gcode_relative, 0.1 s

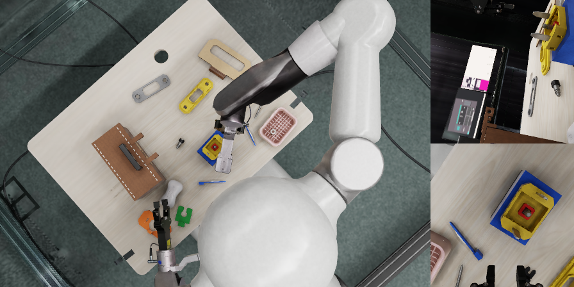R 241 -130 152, -8 11 -99, 80 61 1, 23. L 214 177 107, 81 -59 1, -13 -20 -97, 60. Camera 182 -22 1421, 5 -4 -100, -67 -74 0

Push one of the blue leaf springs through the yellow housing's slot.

T1 G91 G1 X0.8 Y-7.2 Z-5.9 A-0.2 B-0.5 C4.0 S22.5
T2 G91 G1 X0.0 Y0.0 Z0.0 A0.0 B0.0 C0.0 S61.2
